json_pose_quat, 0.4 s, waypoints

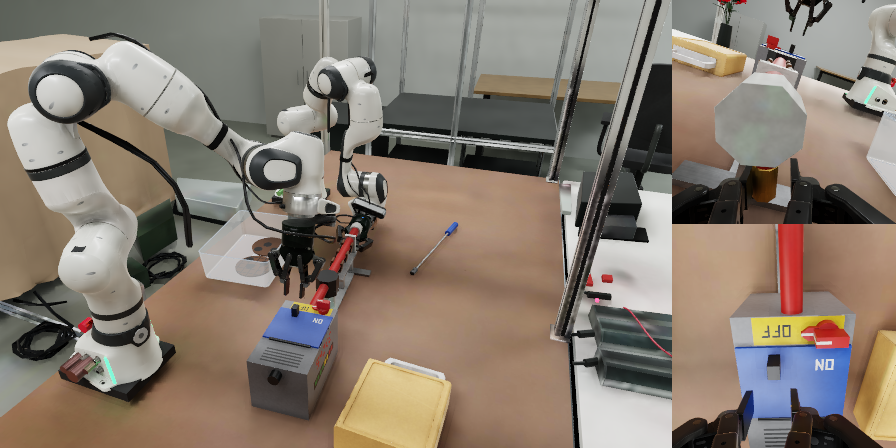R 347 -343 217, 1 -26 -97, 100 6 0, 38. L 315 123 57, 0 -99 -17, -95 -6 31, 34. Camera 767 -1175 890, -31 83 -47, 94 35 0
{"right": {"position": [0.347, -0.343, 0.217], "rotation": [0.095, 0.678, 0.723, -0.091], "gripper": 0.038}, "left": {"position": [0.315, 0.123, 0.057], "rotation": [0.521, 0.621, -0.447, 0.379], "gripper": 0.034}}

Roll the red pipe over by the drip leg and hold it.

{"right": {"position": [0.348, -0.343, 0.217]}, "left": {"position": [0.313, 0.122, 0.057], "gripper": 0.000}}
